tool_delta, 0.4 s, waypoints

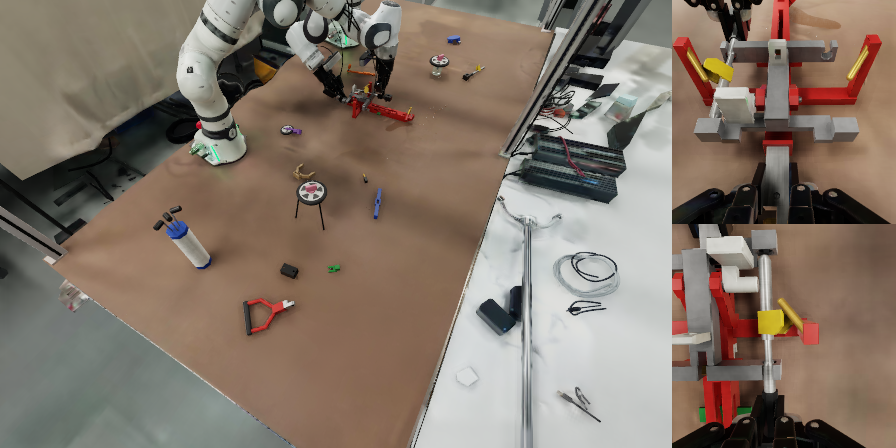R 189 800 1248, 0 100 -1, 46 1 89, 13. L 18 834 1279, 63 70 -33, -47 0 -88, 21. Camera 852, -1 82 57, 100 2 0

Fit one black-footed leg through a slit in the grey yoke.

R512501500500500500487 L500500500500500500479
